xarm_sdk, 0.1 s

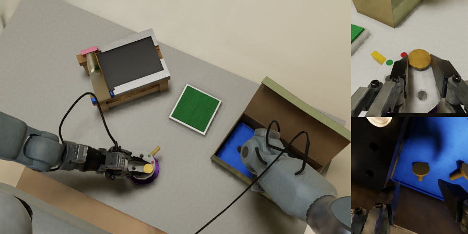R 443 -331 80, 25 -11 -96, -22 96 -17, 51. L 257 -37 120, 29 -80 -52, -94 -34 1, 27. Camera 140 -180 1380, 22 10 -97, 41 -91 0
right.set_servo_cartesian([442.5, -330.7, 80.1, -170.2, 12.3, -165.3])
right.set_gripper_position(423)
left.set_servo_cartesian([257.5, -37.2, 120.1, 179.3, -58.7, -69.5])
left.set_gripper_position(228)

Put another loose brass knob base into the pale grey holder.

right.set_servo_cartesian([442.3, -331.0, 66.2, -170.3, 12.3, -165.4])
right.set_gripper_position(432)
left.set_servo_cartesian([257.7, -37.1, 120.1, 179.3, -58.7, -69.5])
left.set_gripper_position(0)
